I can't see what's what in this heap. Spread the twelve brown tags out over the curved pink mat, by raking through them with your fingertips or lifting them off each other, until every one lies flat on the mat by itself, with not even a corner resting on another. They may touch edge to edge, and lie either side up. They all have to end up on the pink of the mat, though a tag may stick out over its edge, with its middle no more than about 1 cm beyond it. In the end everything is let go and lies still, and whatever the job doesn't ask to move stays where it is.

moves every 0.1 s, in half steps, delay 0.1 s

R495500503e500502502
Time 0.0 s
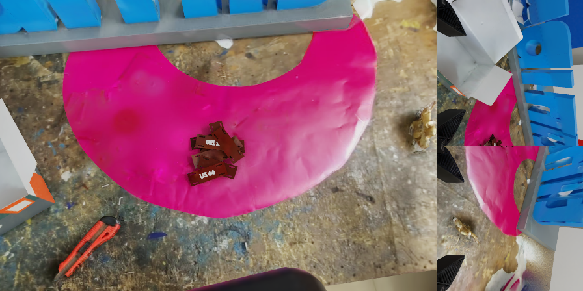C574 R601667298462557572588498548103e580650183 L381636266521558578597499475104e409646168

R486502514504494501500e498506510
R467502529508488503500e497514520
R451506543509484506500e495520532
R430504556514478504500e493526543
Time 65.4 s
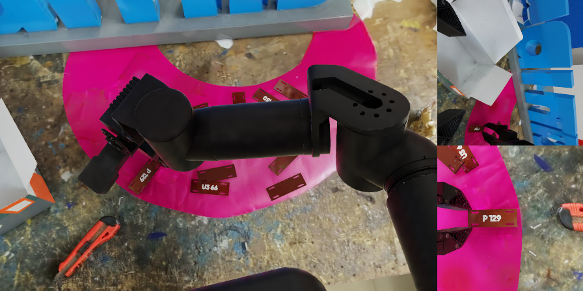C574 R462706307500600500419500559027e543622288 L381636266521558578597499475104e409646168

hold
hold
hold
R500508500
R500518500
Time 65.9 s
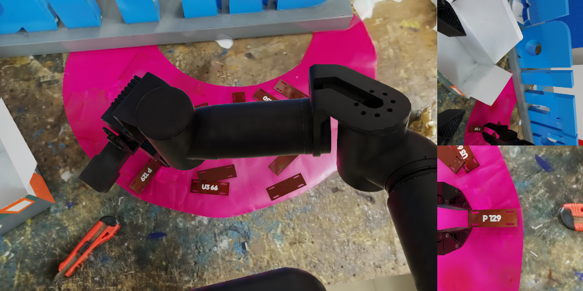C574 R462706308500600500419500559027e543623287 L381636266521558578597499475104e409646168

R500518498
R501508496500498498514
R498502498500498498513
R498488498502500500510
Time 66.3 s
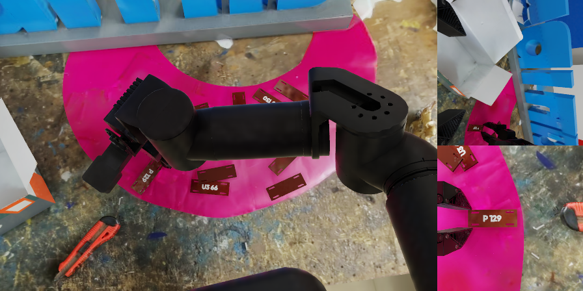C574 R462709308500600499419500559035e543623287 L381636266521558578597499475104e409646168

R500476500
R500470500500516502500
R500468502497532504500
R496468497495538505500
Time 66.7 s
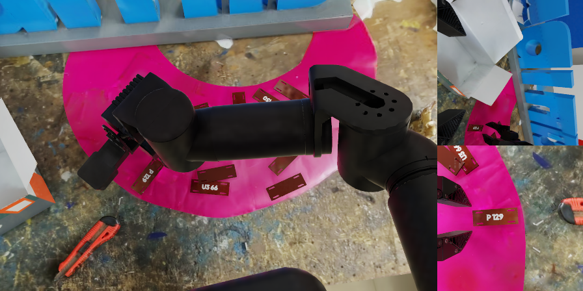C574 R463703308499600500427499568038e543623287 L381636266521558578597499475104e409646168

R497470495495538505500
R497482495497522504500
R495494493
R497500495
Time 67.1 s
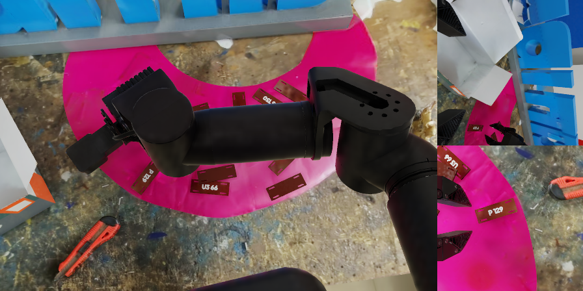C574 R463700308496600498440499580038e543623287 L381636266521558578597499475104e409646168

hold
hold
hold
hold
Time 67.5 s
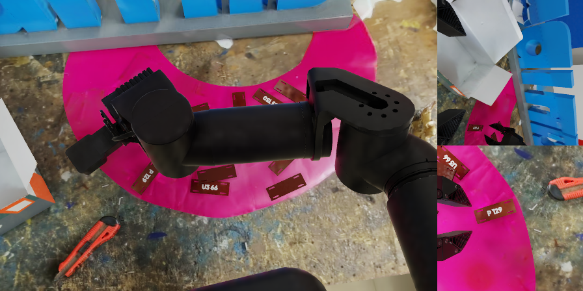C574 R462700308496600498440499580038e544624287 L381636266521558578597499475104e409646168

R507502497500502500500e508504499
R528508492500512502500e527516496
R555516486497526504500e552532490
R578520480495536505500e572542483
R590520472495540505500e581544476
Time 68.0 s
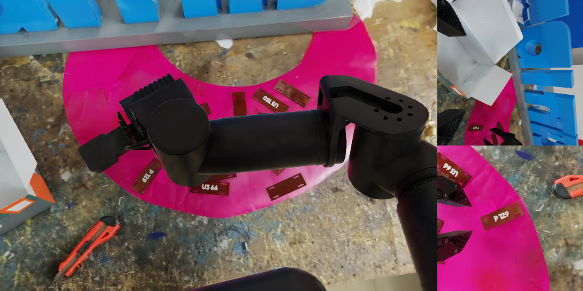C574 R472701305493600498454499589038e552628285 L381636266521558578597499475104e409646168

R594516466495542505500e584542471
R589510463495538505500e576536467
R574506469495532503500e563528472
R546504477497520504500e540516480
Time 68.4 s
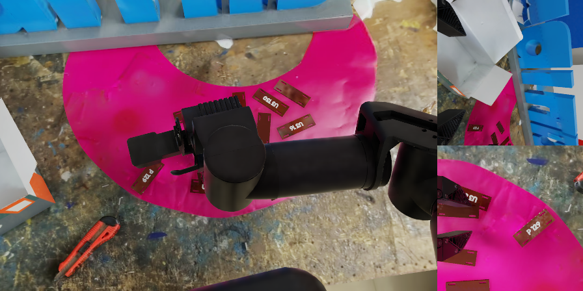C574 R489703300490599498480500598038e565635280 L381636266521558578597499475104e409646168

R520502489498508502500e518506491
R507502497
hold
hold
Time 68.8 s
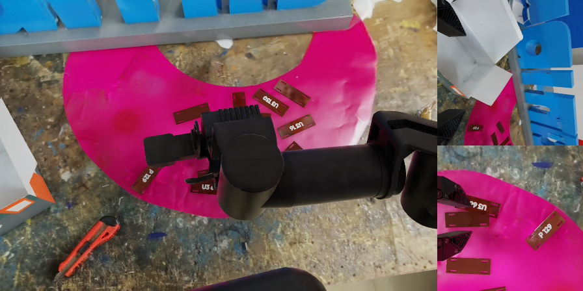C574 R492704298489599498484501599038e569637278 L381636266521558578597499475104e409646168

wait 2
R496510501494496499500
R492522501484494498500
R494524499488498498500
R498522502
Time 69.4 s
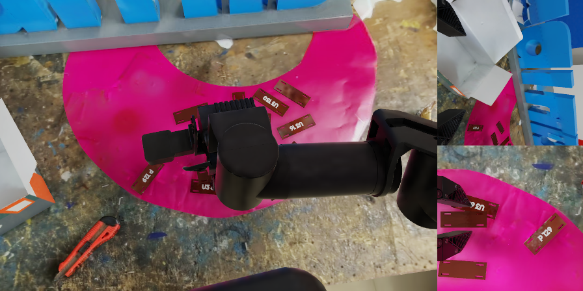C574 R491707299490599491481507598038e568637278 L381636266521558578597499475104e409646168

R500514498500500500479
R500504498500500500479
R501502496498498500484
R501504494498498498491
